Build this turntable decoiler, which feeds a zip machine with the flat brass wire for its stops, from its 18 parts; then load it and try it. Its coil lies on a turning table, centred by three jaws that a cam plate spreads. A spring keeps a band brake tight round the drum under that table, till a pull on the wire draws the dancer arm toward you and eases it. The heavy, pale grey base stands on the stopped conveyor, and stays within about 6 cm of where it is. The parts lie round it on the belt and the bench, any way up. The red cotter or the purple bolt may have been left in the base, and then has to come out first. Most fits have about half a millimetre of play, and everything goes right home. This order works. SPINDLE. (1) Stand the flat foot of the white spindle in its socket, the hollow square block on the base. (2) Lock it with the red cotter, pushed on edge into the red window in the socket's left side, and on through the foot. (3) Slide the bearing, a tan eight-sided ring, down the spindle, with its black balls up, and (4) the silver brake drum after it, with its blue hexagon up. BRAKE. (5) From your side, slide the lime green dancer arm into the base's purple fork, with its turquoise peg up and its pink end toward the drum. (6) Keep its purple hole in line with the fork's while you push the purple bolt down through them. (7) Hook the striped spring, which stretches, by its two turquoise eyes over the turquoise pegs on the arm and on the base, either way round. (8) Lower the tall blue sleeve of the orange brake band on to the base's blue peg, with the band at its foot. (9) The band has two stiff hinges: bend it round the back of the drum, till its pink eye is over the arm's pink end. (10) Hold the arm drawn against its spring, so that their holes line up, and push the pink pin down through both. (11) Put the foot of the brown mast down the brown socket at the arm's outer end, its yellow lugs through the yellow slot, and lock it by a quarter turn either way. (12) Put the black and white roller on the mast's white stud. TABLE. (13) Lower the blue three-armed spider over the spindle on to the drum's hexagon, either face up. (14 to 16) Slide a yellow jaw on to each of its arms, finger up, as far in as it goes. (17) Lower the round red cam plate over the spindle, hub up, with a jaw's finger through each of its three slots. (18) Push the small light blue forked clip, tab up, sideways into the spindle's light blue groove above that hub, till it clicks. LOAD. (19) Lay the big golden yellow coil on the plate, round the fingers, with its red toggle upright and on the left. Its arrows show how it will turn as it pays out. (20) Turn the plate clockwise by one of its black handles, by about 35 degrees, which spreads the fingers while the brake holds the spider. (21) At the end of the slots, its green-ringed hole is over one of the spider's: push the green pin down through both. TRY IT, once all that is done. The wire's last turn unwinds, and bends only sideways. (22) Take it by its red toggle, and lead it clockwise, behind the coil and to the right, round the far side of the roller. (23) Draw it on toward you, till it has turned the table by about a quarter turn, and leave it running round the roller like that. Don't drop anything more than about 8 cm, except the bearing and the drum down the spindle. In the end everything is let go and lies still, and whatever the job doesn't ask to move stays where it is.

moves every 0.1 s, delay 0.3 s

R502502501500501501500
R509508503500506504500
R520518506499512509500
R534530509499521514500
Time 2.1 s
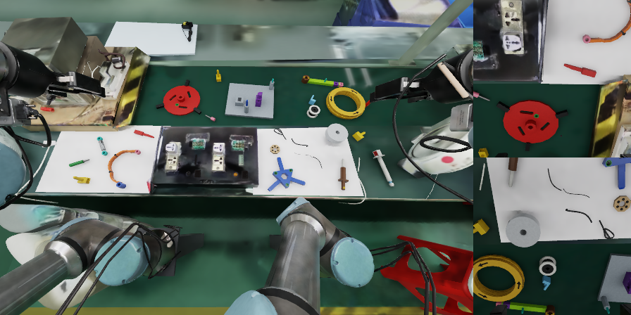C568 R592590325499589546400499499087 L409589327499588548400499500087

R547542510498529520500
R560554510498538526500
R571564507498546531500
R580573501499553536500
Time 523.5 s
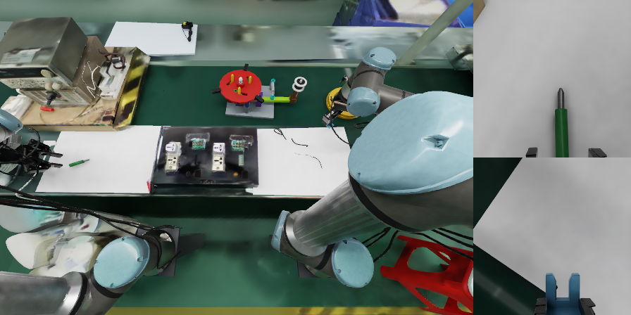C568 R599670364500600501419500442028 L316677317536592513535500406044

R415426527500525500490
R420430519500523500490
R427438513500520500490
R439448507500517500490
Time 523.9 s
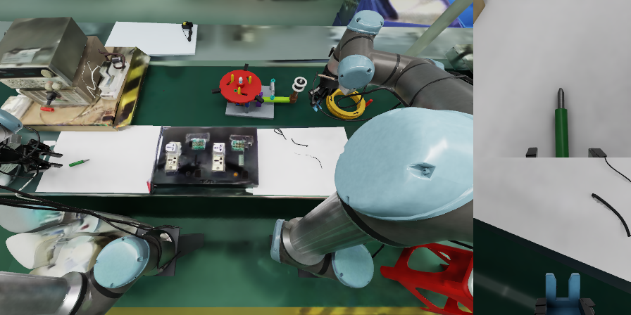C568 R580653374500600501408500460028 L316677317536592513535500406044

R455461504500512500490
R471475501500508500490
R484485500500505500490
R492492500
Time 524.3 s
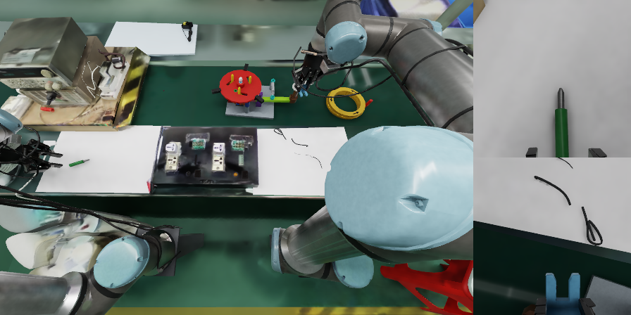C568 R562638378500600501403500477028 L316677317536592513535500406044

R496496500
R498498500
hold
hold
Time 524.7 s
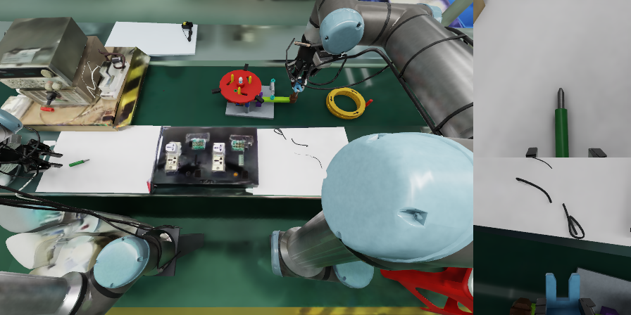C568 R557633378500600501402500482028 L316677317536592513535500406044

hold
hold
R495500506
R481500522500504500490
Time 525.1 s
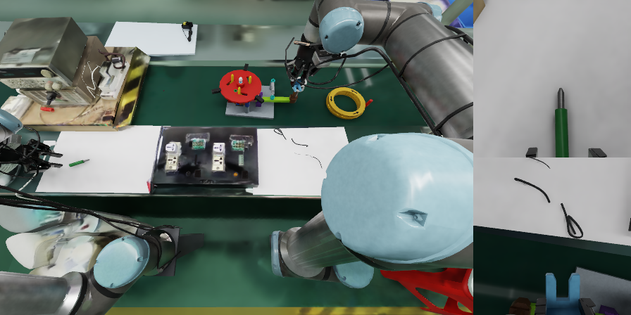C568 R556633378500600501401500483028 L316677317536592513535500406044

R457503545500508500490
R430510566499513501490
R403517581499517501490
R417517566499515501490
R403524565500516501490
R397529558500516500490
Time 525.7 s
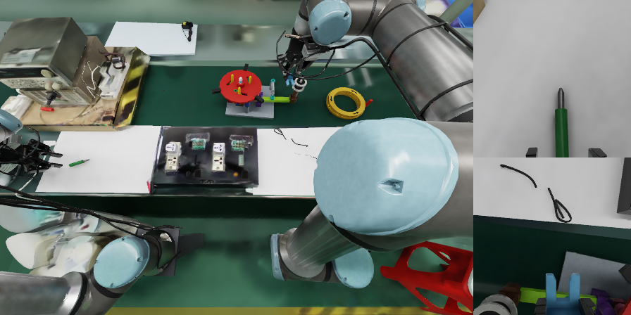C568 R547633387500600501401500489028 L316677317536592513535500406044

R396532551500516500490
R410530539499513500490
R437523525499509500490
R461516514499505500490
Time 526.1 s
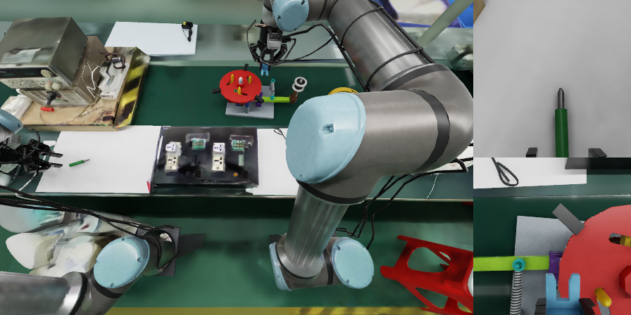C568 R524637404499600501400499502028 L316677317536592513535500406044

R480510507
R490506503
R496505501
R498504500
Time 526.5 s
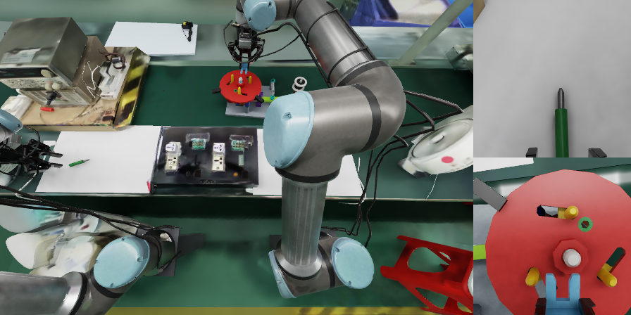C568 R507642411499600501401499511028 L316677317536592513535500406044

R499503500
R500502500
hold
hold
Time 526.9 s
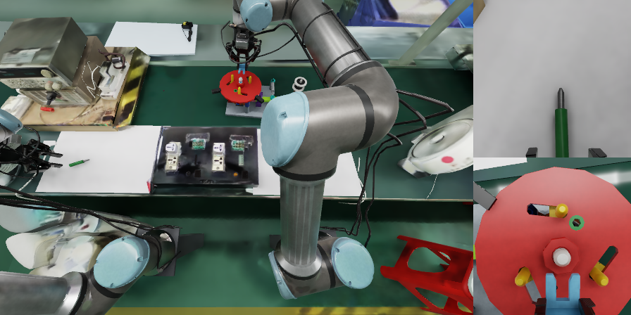C568 R505643412499600500401499512028 L316677317536592513535500406044

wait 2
R501503500
R500506501
R500506500
R500507500
R500508500
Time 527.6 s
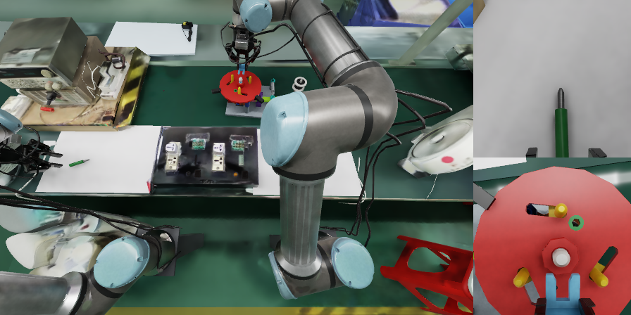C568 R505644412499600500401499511028 L316677317536592513535500406044

R500509500
R500507500
R500507500
R500507500
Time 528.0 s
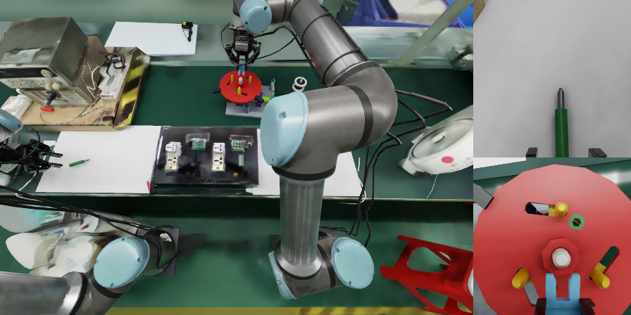C568 R505645412499600500401499511028 L316677317536592513535500406044

R500507499
R500507499
R500506499
R500506499
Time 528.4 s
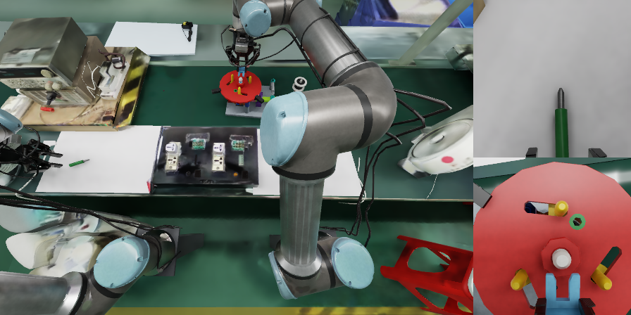C568 R505647412499600500401499511028 L316677317536592513535500406044

R500505500
R500505500
R500505500
R500505499
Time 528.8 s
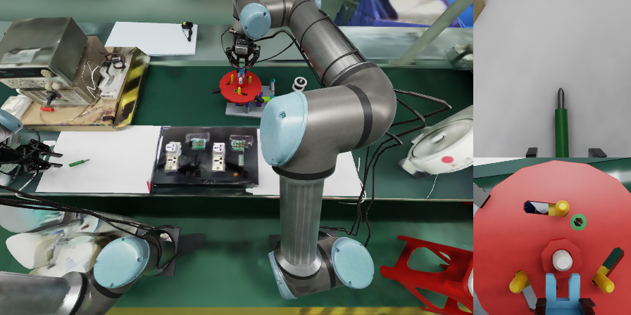C568 R505648412499600500401499511028 L316677317536592513535500406044

R500505499
R500505499
R500504499
R500504499
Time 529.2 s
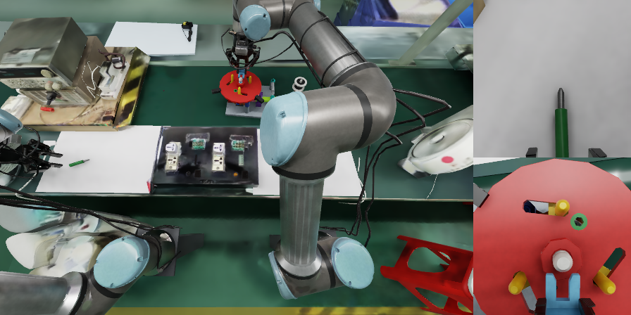C568 R505649412499600500401499511028 L316677317536592513535500406044

R500504498
R500504498
R500504498
R500502498
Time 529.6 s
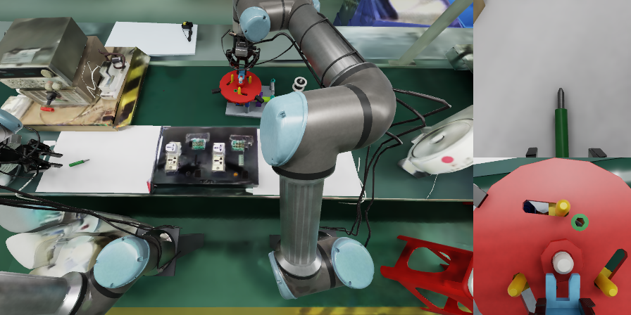C568 R505650411499600500401499511028 L316677317536592513535500406044

hold
hold
hold
hold
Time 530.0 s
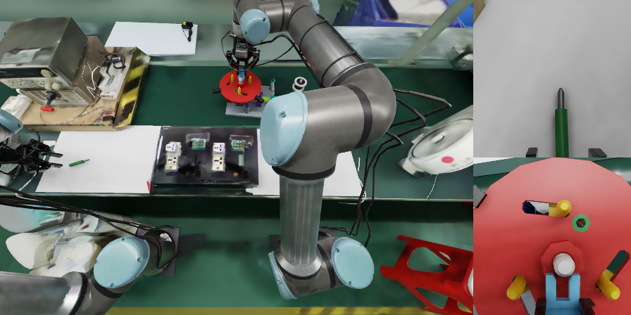C568 R505651411499600500401499511028 L316677317536592513535500406044

R499500497
R499500494
R499500492
R498500491
R498500492
R498500492
R499500492
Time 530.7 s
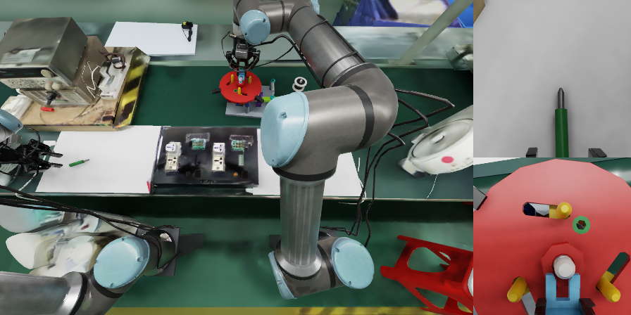C568 R505651410499600501401499511028 L316677317536592513535500406044

R499500493
R499500493
R499500493
R499500493
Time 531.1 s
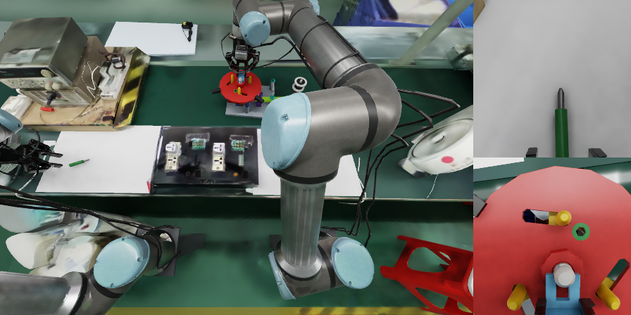C568 R505651409499600501401499511028 L316677317536592513535500406044

R499500493
R499500494
R499500495
R499500495
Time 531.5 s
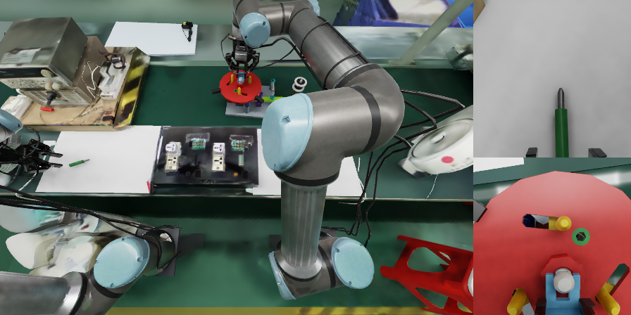C568 R505651408499600501401499511028 L316677317536592513535500406044

R499500495
R499500494
R499500495
R499500494
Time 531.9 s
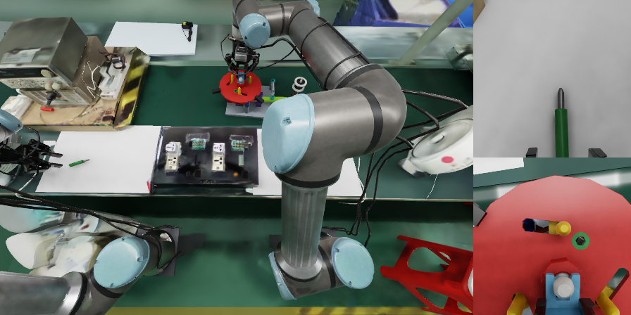C568 R504651407499600501401499511028 L316677317536592513535500406044

R499500495
R499500494
R499500494
R499500495
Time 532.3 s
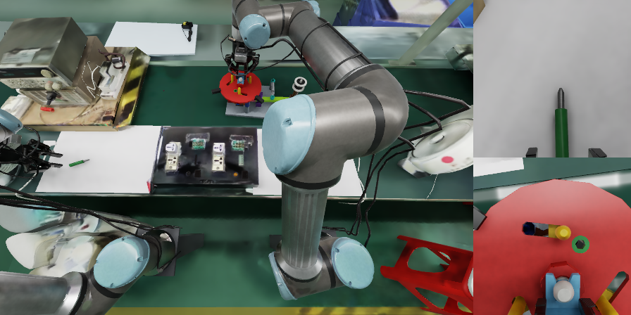C568 R504651406499600501401499511028 L316677317536592513535500406044

R500500496
R500500497
R500500498
R500500498
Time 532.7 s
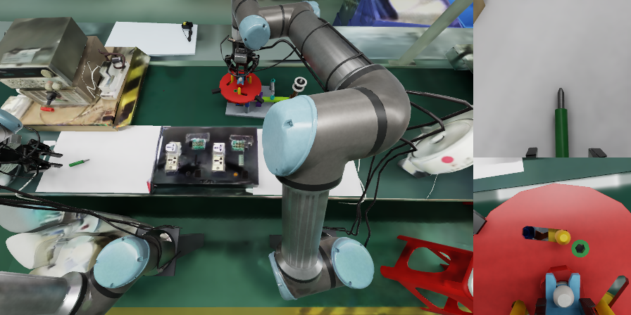C568 R504651405499600501401499511028 L316677317536592513535500406044

R500500498
R500500498
R500500498
R500500498
R500500498
R500500498
R500500498
R500500498
R500500498
R500500498500500499514
R500500498500500499506
R500500498500500499506
R500500498500500500506
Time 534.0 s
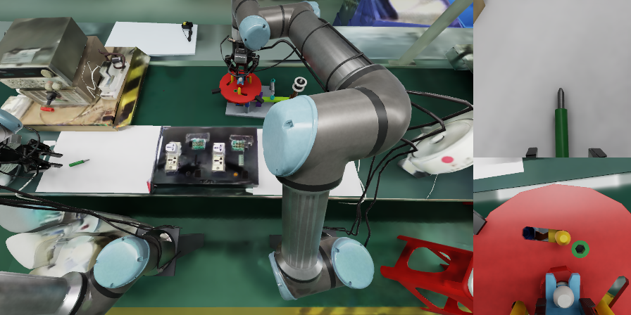C568 R504651405499600501401499511028 L316677317536592513535500406044

hold
hold
R500498499
R500498500
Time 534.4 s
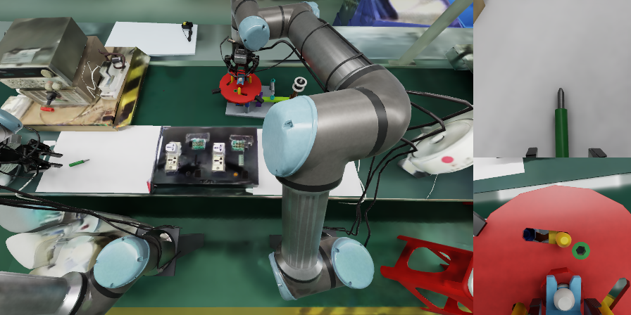C568 R504652405500600501401500511036 L316677317536592513535500406044

hold
hold
hold
hold
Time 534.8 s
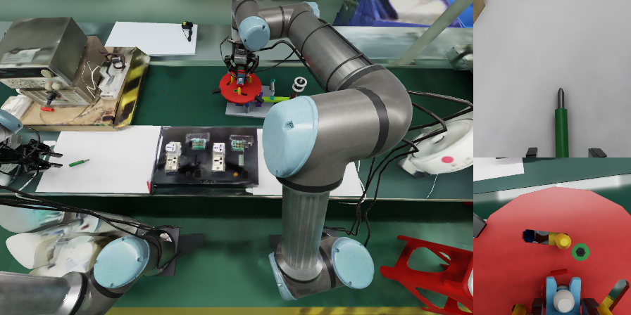C568 R504652404499600501401499511034 L316677317536592513535500406044

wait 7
R500495499
R500489499
R500483500
R500482500
R500479500
R500478500
R500479500
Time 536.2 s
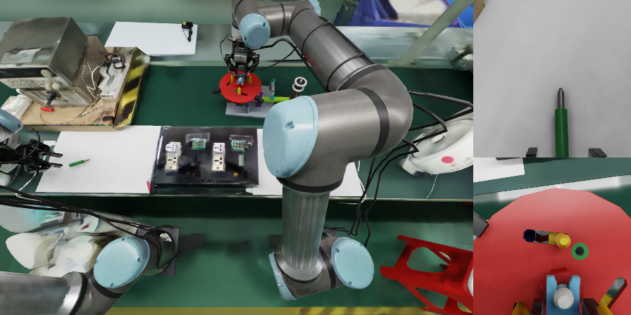C568 R504650404499600500401499511034 L316677317536592513535500406044

R500484500
R500489500
R500493500
R500495500
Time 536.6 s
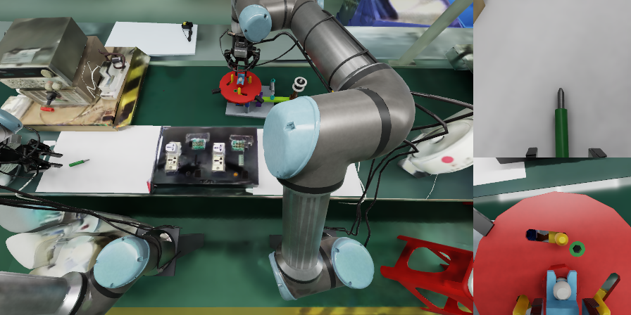C568 R504645404499600500401499511034 L316677317536592513535500406044

R500497500
hold
hold
hold
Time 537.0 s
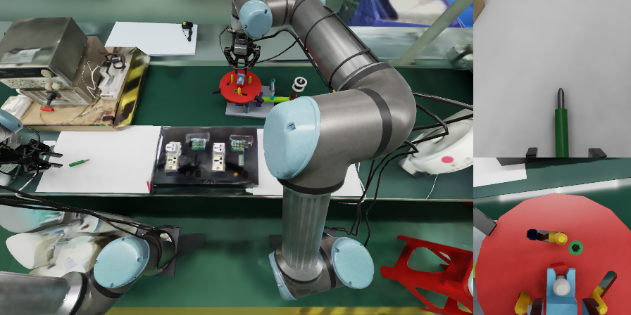C568 R504643404499600501401499511034 L316677317536592513535500406044

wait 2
R510500500500504500500
R536498500500513500500
R574495499500528500500
R615492494500543500500
R601493494500538500500
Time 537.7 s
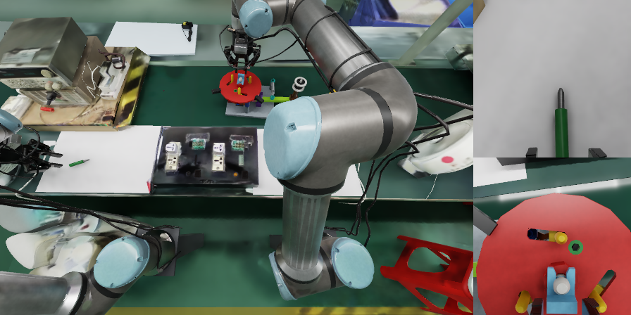C568 R505642404499600501401499512034 L316677317536592513535500406044

R625492484500548500500
R639493473500555500500
R613494475499546500500
R622495464499551500500
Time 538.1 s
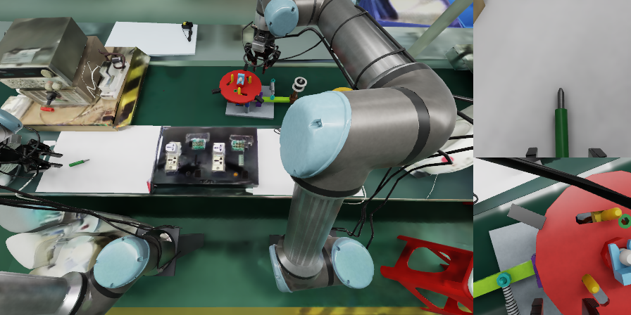C568 R526641404500600501408499539034 L316677317536592513535500406044

R619497457499552500500
R612499453500550500500
R592500458500542500500
R562501469500529500500
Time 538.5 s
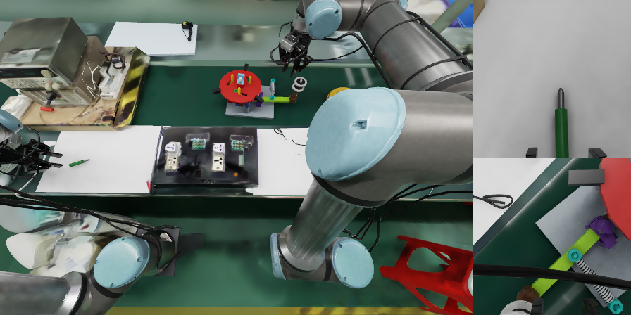C568 R556639398500600501432499573034 L316677317536592513535500406044

R537501480500518500500
R519501489500509500500
R509500495500504500500
R504500498
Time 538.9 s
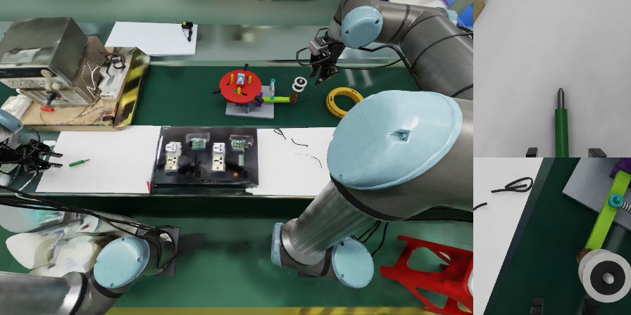C568 R579639389500600501461499592034 L316677317536592513535500406044

hold
hold
hold
hold
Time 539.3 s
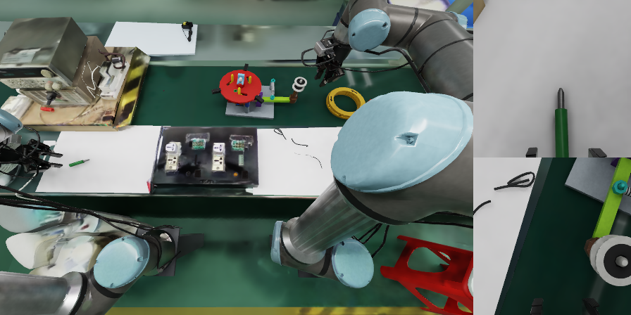C568 R582639387500600501467499594034 L316677317536592513535500406044

hold
R503503501500502500500
R513511502500509500500
R529522504500519501500
R548536505500530501500
R565549505500540501500
R578559503500549501500
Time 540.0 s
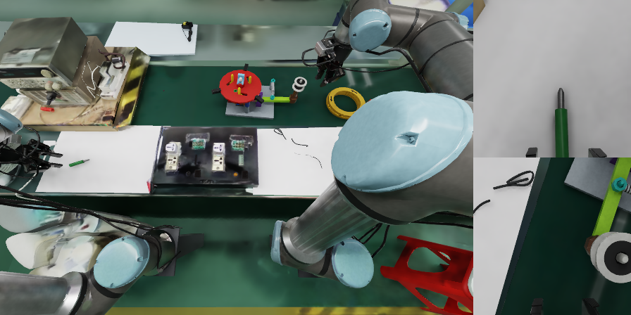C568 R584639387500600501469499595034 L316677317536592513535500406044

R587565499499554501500
R591568494499557501500
R589567489499556500500
R582563486500552500500
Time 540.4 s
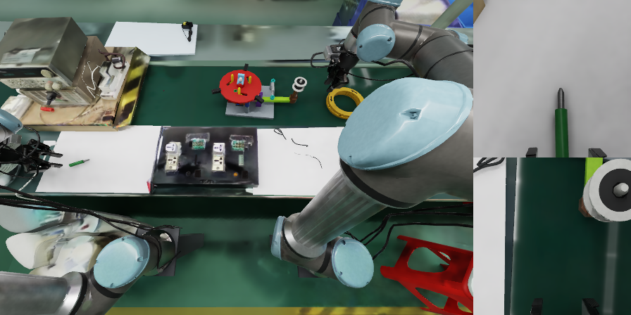C568 R598649389500600501499499600034 L316677317536592513535500406044

R569554485500545500500
R552541487500534500500
R534528491500522500500
R520517494500513500500
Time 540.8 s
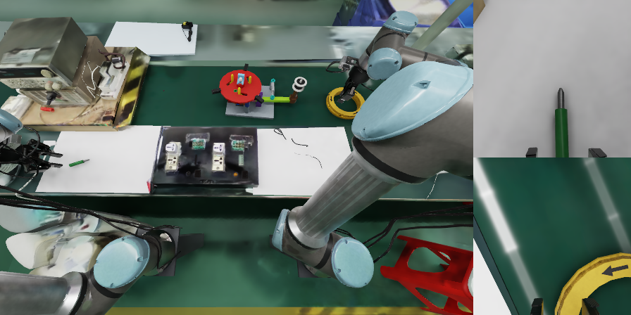C568 R619665387500600500544499590034 L316677317536592513535500406044

R510510497500506500500
R505506498499503500500
R502504499
R501503499
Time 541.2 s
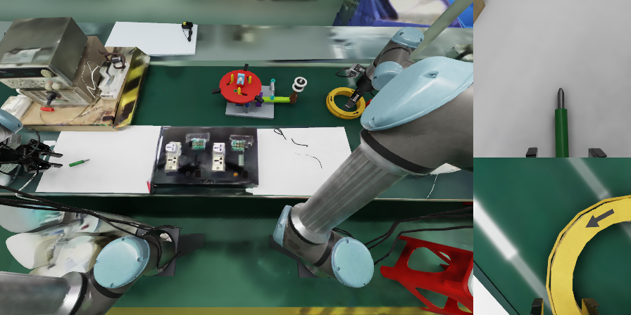C568 R629672385500600501563499578034 L316677317536592513535500406044

hold
hold
hold
hold
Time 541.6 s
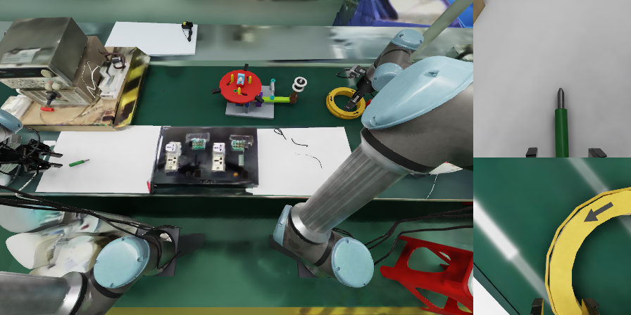C568 R630673384500600500565500576034 L316677317536592513535500406044

hold
R498504502501500500505
R496508504501500500505
R494512506501500500505
R492515506500500501505
R492515506
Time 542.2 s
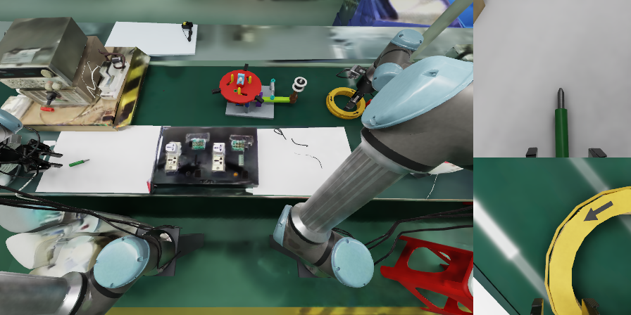C568 R630674384500600500565500576034 L316677317536592513535500406044

R492514505
R493513505
R494511505
R495511504
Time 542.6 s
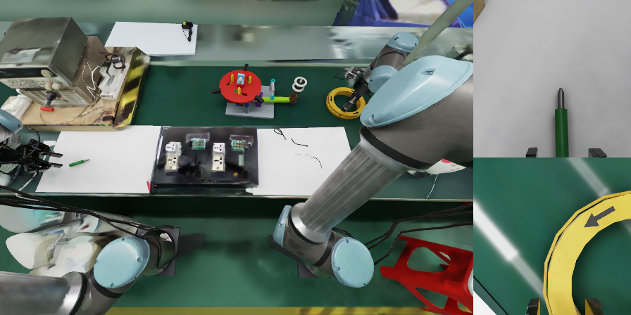C568 R629677385500600500565500576040 L316677317536592513535500406044

R496510503
R497509502
R497509501
R498509500
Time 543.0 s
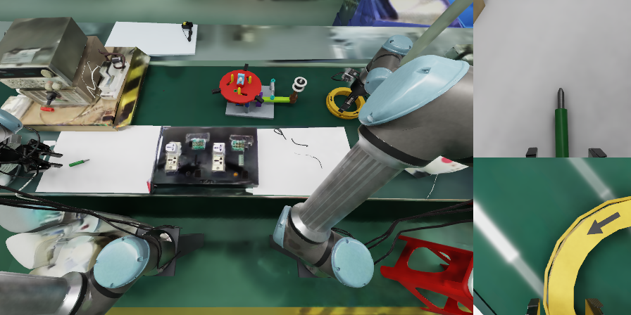C568 R628680387500600500565500576040 L316677317536592513535500406044

R498508500
R498507500
R498507500
R498506500
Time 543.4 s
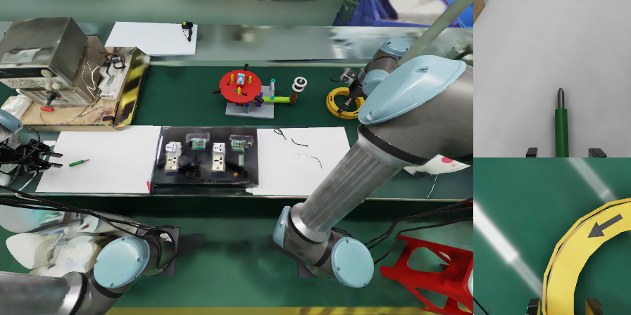C568 R627682387500600500565500576040 L316677317536592513535500406044

R498506500
R498505500
R498505500
R498505500
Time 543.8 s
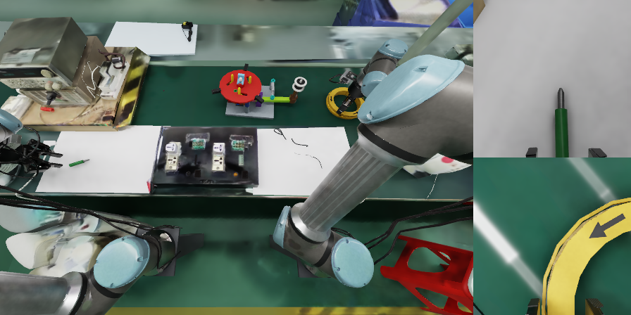C568 R627683387500600500565500576040 L316677317536592513535500406044

R498505500
R498505500
R498505500
R498505500
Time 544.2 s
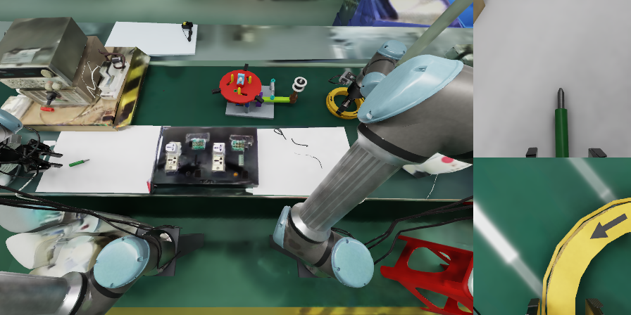C568 R627684387500600500565500576040 L316677317536592513535500406044

R498505500
R498504500
R498503500500500500461
R498503500500500500461
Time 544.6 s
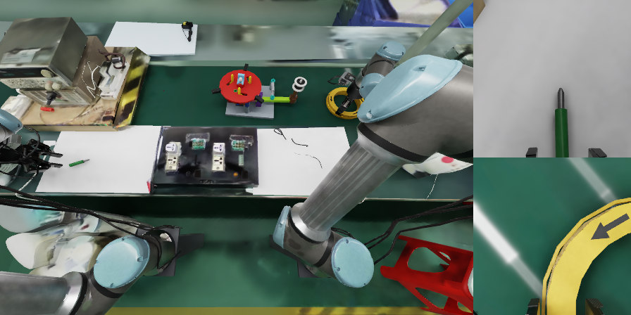C568 R627685387500600500565500576040 L316677317536592513535500406044

R498502500500500500461
hold
R499501500500500500471
R500500500500500500476
